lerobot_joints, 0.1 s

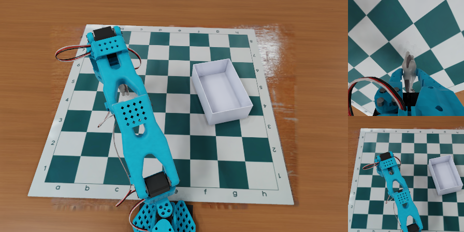R joints -27 51 -61 92 -58, 265 125 58, 17 8 -98, -82 56 -10, 20. Camera -82 -14 476, 54 3 -84, 7 -100 2
{"j1.pos": -26.7, "j2.pos": 51.5, "j3.pos": -60.7, "j4.pos": 91.7, "j5.pos": -57.6, "grip.pos": 17}

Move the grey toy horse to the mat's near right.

{"j1.pos": -25.9, "j2.pos": 49.5, "j3.pos": -59.4, "j4.pos": 92.1, "j5.pos": -57.0, "grip.pos": 0}
